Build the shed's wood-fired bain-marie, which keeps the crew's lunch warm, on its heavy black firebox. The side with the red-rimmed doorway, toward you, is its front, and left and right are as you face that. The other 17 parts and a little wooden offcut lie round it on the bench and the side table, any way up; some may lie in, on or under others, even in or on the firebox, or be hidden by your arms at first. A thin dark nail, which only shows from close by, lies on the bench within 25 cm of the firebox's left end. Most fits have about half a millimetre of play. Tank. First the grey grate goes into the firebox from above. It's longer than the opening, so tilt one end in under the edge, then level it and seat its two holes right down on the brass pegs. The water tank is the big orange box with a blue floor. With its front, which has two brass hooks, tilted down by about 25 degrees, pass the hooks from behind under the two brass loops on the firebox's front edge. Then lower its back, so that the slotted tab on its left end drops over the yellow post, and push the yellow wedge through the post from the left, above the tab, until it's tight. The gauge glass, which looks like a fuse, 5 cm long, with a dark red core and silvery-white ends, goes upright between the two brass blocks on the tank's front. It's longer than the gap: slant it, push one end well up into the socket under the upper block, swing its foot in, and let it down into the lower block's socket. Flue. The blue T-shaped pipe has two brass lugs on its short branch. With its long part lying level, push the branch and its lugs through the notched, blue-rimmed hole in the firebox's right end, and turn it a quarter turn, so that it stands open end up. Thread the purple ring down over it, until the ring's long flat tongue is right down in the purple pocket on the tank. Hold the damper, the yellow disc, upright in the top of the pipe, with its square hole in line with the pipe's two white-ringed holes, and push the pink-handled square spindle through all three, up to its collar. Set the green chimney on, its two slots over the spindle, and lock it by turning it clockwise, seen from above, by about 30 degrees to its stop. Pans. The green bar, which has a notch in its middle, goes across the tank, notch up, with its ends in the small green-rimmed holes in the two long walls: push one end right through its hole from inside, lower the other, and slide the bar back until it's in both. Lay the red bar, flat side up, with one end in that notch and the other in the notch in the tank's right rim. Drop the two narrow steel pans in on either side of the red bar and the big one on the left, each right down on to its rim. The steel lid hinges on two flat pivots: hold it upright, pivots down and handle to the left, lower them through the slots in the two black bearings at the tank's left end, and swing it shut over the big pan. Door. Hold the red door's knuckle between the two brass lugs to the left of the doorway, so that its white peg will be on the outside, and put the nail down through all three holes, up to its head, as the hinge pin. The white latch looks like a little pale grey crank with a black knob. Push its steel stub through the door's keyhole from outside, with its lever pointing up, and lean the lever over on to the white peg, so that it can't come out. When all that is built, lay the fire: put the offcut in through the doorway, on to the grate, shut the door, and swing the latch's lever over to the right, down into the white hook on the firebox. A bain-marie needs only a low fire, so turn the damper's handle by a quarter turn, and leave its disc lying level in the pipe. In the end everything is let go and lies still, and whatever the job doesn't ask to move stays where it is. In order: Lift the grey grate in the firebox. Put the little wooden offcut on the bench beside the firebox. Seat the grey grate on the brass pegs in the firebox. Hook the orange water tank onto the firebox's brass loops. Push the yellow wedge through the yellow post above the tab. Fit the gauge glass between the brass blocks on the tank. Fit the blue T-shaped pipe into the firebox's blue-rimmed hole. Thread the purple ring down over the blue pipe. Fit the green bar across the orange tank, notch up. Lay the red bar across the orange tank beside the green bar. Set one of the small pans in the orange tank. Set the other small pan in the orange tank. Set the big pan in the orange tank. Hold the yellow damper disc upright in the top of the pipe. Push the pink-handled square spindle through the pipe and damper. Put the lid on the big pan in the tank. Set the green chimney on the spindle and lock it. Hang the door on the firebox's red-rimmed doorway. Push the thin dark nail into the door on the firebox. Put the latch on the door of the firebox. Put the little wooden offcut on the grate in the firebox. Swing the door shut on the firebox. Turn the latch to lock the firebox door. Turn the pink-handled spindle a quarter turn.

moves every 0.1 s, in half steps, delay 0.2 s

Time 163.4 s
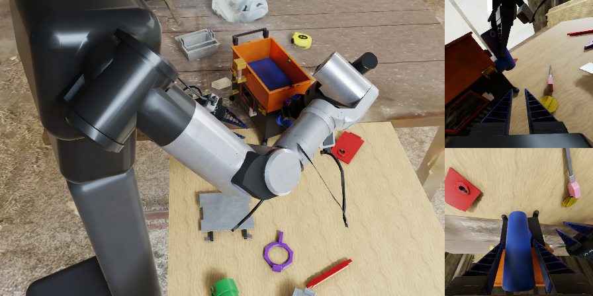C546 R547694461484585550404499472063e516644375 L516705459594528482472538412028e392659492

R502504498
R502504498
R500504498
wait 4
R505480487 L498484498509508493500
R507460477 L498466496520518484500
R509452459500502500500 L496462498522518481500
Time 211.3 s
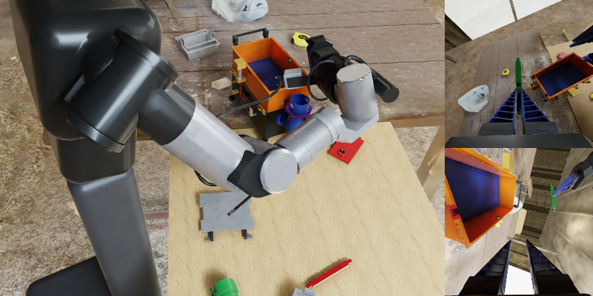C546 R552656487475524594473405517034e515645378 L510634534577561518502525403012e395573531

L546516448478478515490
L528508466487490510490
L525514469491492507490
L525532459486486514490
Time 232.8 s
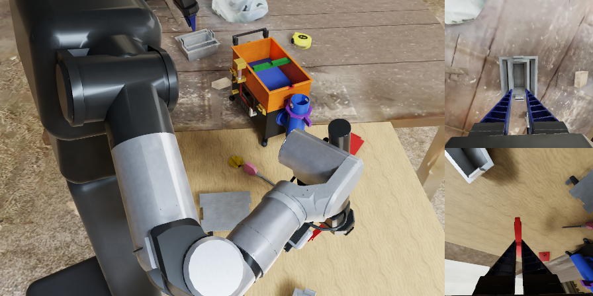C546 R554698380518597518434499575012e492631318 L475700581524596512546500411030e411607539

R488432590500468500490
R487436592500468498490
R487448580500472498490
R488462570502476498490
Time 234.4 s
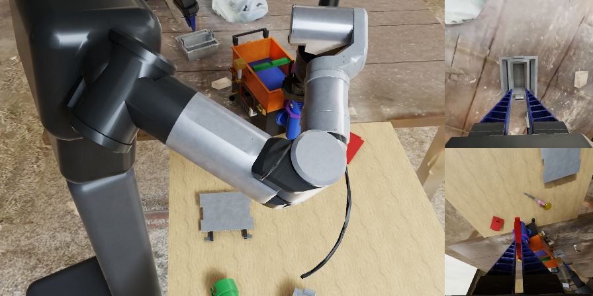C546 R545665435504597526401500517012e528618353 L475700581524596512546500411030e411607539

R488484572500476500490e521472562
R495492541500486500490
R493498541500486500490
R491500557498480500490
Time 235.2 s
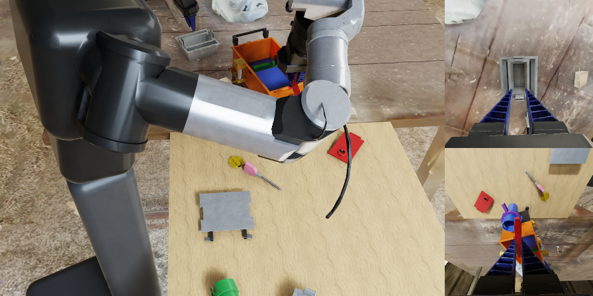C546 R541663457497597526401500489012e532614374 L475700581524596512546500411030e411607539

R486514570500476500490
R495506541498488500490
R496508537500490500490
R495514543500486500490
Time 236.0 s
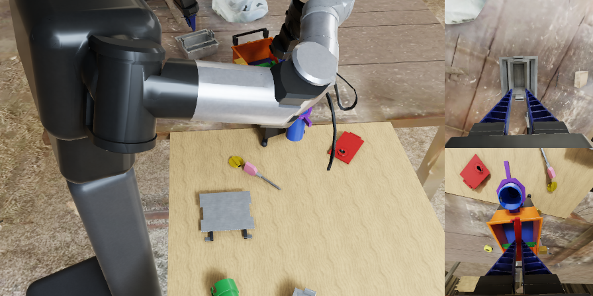C546 R538667476491597525406500466012e530611393 L475700581524596512546500411030e411607539

R498512514498496500490
R499512510
R499510508500498500490
R499510508500496500490
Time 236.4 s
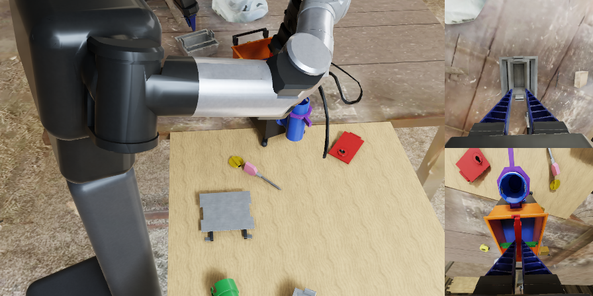C546 R537669480490597524407500462012e528611398 L475700581524596512546500411030e411607539

R499510510
R499508508500498500490
R498504504
hold
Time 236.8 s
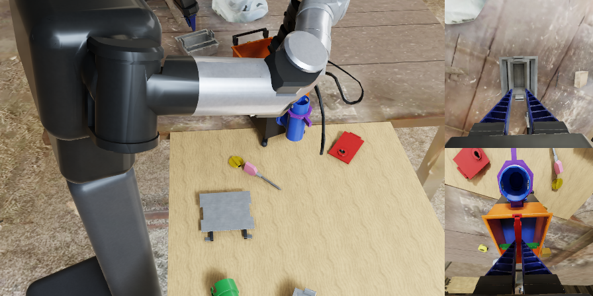C546 R537671482489597523408500460012e527611400 L475700581524596512546500411030e411607539

hold
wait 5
R500502500504500502490
R500506500508500503490
R500508498509500505490
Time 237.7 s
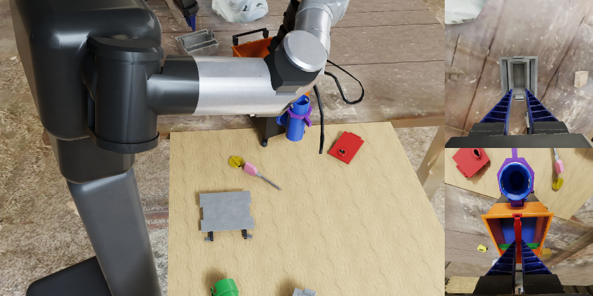C546 R537672482489597523408500460012e527611401 L475700581524596512546500411030e411607539

R498508500509500505490
R498504500506502503490
hold
hold
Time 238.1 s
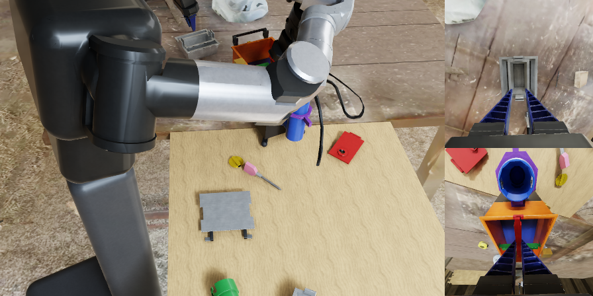C546 R537673483487595529408500460012e527614397 L475700581524596512546500411030e411607539

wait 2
R500500500
R500502500
R500506500
R500508500
R500508500
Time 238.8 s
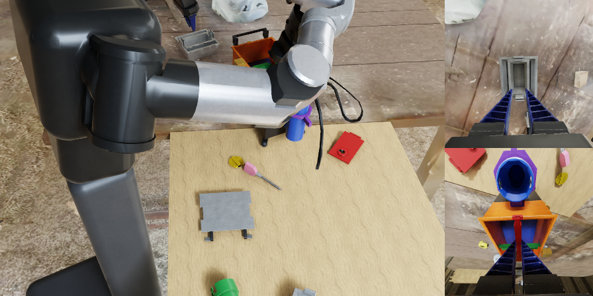C546 R537673482487594530408500461012e528615396 L475700581524596512546500411030e411607539

R500508498
R502510498
R500510500
R500508500
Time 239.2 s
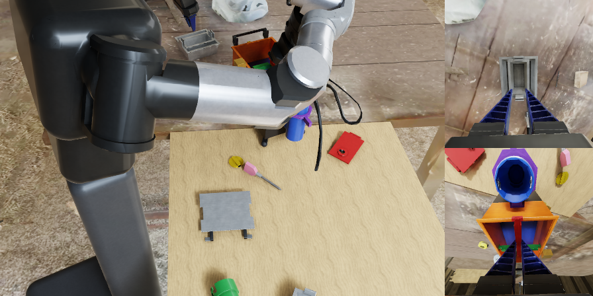C546 R537674482487594531408500461012e527615396 L475700581524596512546500411030e411607539

R500508498
R500508500
R500508500
R500506500
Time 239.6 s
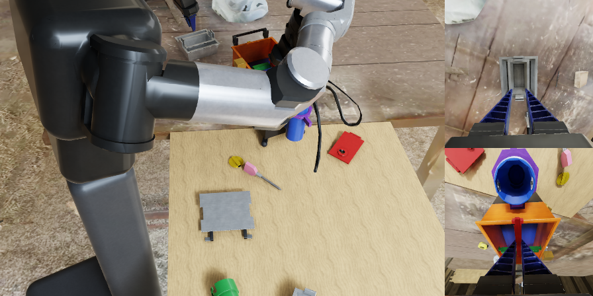C546 R537675482487594531408500461012e527616396 L475700581524596512546500411030e411607539

R500506500
R500506500
R500506500
R500506500
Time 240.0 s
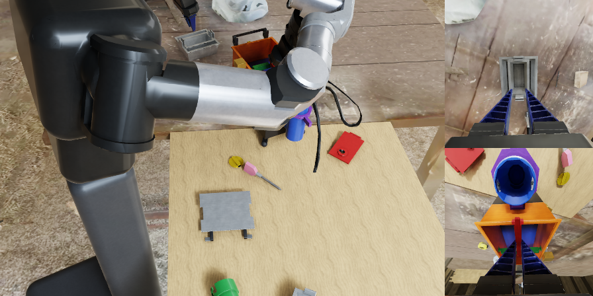C546 R537676482487594530408500461012e527616396 L475700581524596512546500411030e411607539

R500506500
R500506500
R500506500
R500504500
R500504500
R500502500
R500498498
R500502498
R500506500
R500506500
R500506500
R500504500
R500504500
R500504498
R500504498
R500504500
R500506500
R500500498
R500496498
R500494500
R500494500
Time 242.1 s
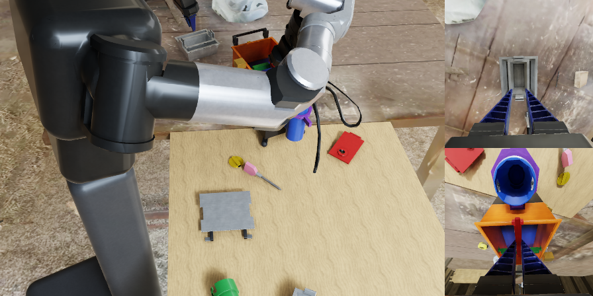C546 R537676482487594531408500461012e527616396 L475700581524596512546500411030e411607539

hold
R500502500
hold
hold
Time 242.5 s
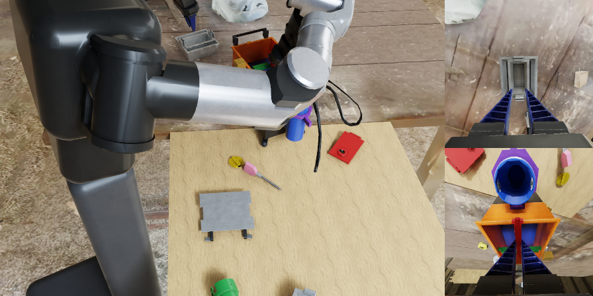C546 R537676482487594530408500461012e527616396 L475700581524596512546500411030e411607539

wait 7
R498500500502500502490
R498504500
R500508500
R500506500
R500506500
R500500500
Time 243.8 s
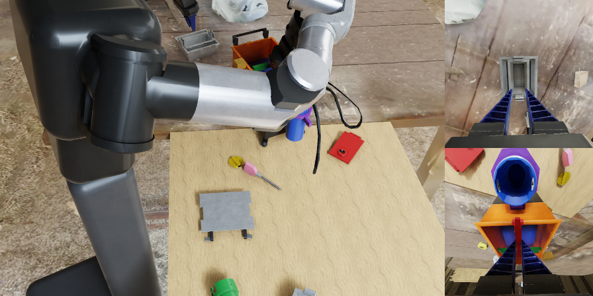C546 R537676482486594531408500460012e527616396 L475700581524596512546500411030e411607539

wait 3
R500496500
R500492500
R500492500
R500490500
R500494500
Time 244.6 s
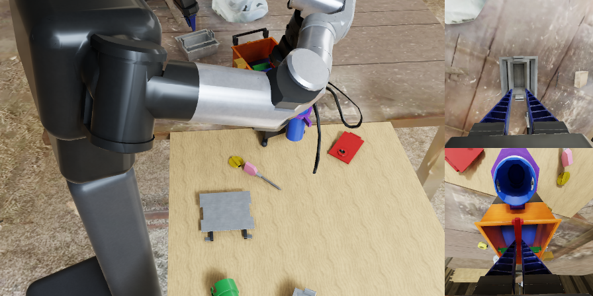C546 R537676482486594531408500461012e527616396 L475700581524596512546500411030e411607539

R500498500
hold
hold
hold
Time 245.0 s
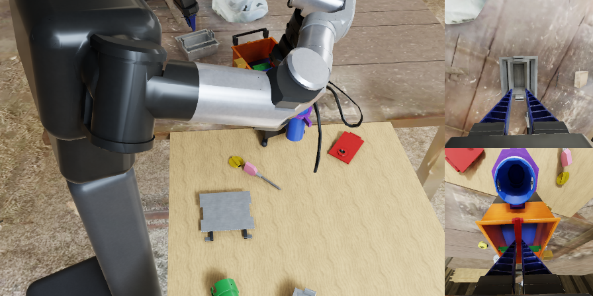C546 R537675482486594531408499461012e527616396 L475700581524596512546500411030e411607539

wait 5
R500500502
R500502504504500500490
R500506504
R498508502500498500490
R498508502
R498506502
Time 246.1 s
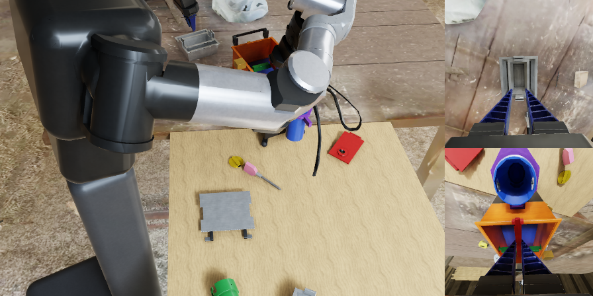C546 R537676483486594532408500461012e527617395 L475700581524596512546500411030e411607539

R500500500
hold
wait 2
R500500500500500500520
R500500500500500500520
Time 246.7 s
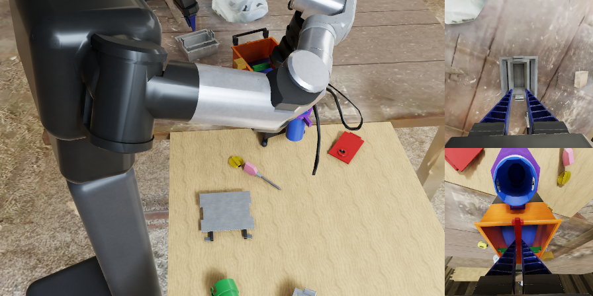C546 R537676482486594532408500460012e527617395 L475700581524596512546500411030e411607539

R500500500500500500514
hold
hold
hold
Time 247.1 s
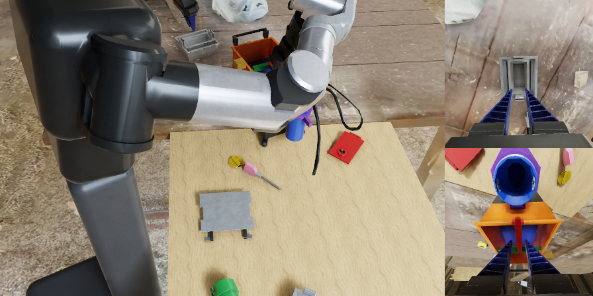C546 R537676483486594532408500460030e527617395 L475700581524596512546500411030e411607539

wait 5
L504514502498500502540
L506528503498500502540
L508532503500498502535
L505530505500498502516
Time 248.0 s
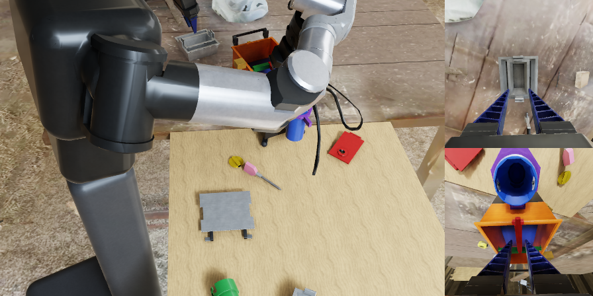C546 R537676483486594532408500460030e527617395 L475702581523597511546500411053e412608539

L506520503500500500506
L503516506
L505514505
L504514504
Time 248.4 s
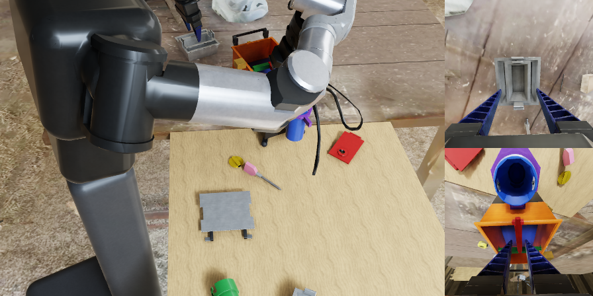C546 R537676483486594532408500460030e527617395 L476707582522597511546500411079e416612538

L504512504
L502508502
L500508502
L502508504
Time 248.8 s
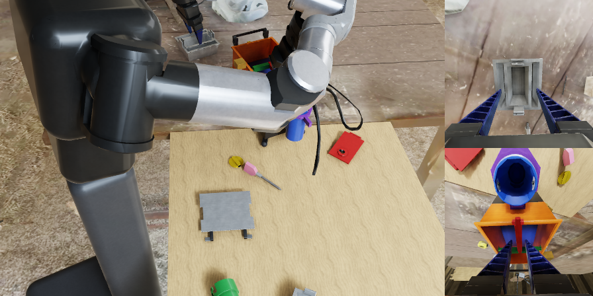C546 R537676483486594532408500460030e527617395 L477710582522597511546500411079e418615537

L502506504
L502504504
L500506502
hold
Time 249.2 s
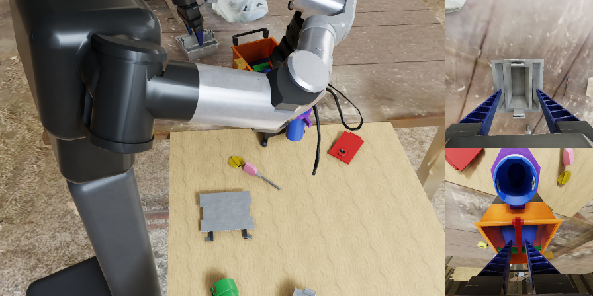C546 R537676483486594532408500460030e527617395 L477711583522597511546500411079e419616537

hold
hold
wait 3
L500500500500500500460
L500500500500500500460
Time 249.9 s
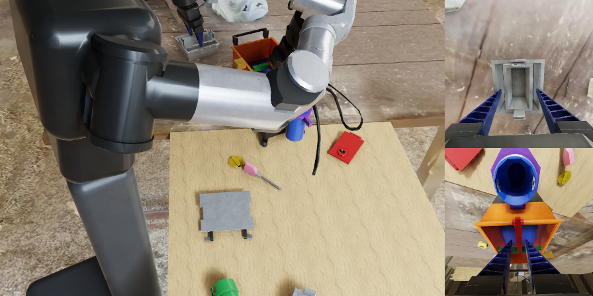C546 R537676483486594532408500460030e527617395 L478712583522597512546500411079e419616537

L500500500500500500460
L500500500498500500460
L500500500498500500460
L500500500500498500460
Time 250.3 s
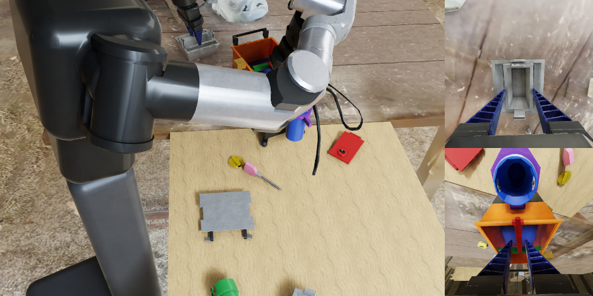C546 R537676483486594532408500460030e527617395 L478712583522597511546500411062e419616537

hold
hold
hold
hold
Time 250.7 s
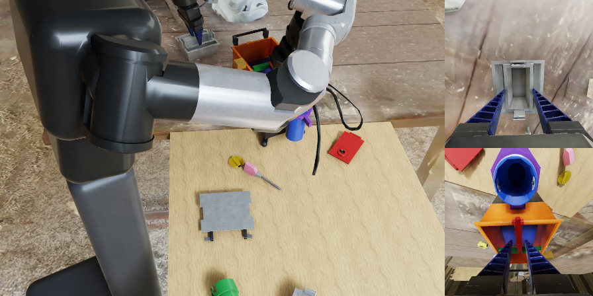C546 R537676483486594532408500460030e527617395 L478712583522597511546500411062e419616537

R503478494 L500476500
R506456485 L500452500
R506456469500498498500 L504434502
R503468453498496496500 L510426499
R501480454496496496500 L510434501
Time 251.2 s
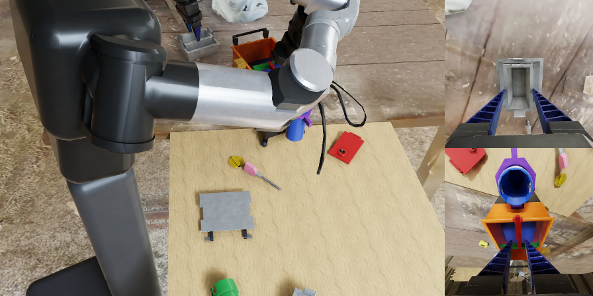C546 R538671480486594532408500460030e529615393 L476707583521597511547500412062e417613538

R496496448493492495500 L513438490500506498490
R493508436493490491500 L516434480500510498490
R494514432493490491500 L520432480500510498490
R492516432491490491500 L525438469500514498490
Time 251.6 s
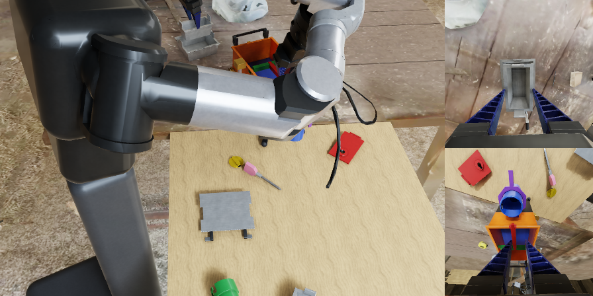C546 R538668469488595528410501456030e531613385 L477694581521597510545500410062e414605539

R492518430491490491500 L530442460502518496490
R494516430493490491500 L531444456502520496490
R494516430493490493500 L529446454500520498490
R494516430491490493500 L531446454500522498490
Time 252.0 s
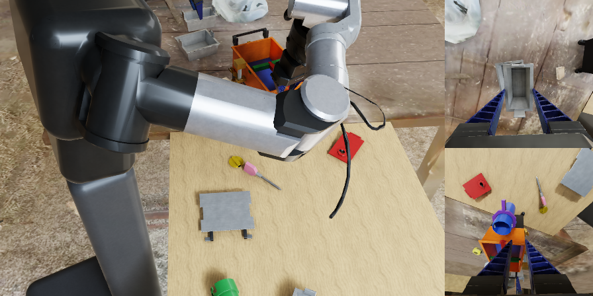C546 R537671456492597522413504451030e532614375 L480683576523597509536500407062e412600540

R492516432491490491500 L531446454500522498490e504494500
R492516432491490491500 L533448452500522498490e508496501
R492518430491490491500 L534452450500524498490
R494518430493490491500 L532452448500524498490
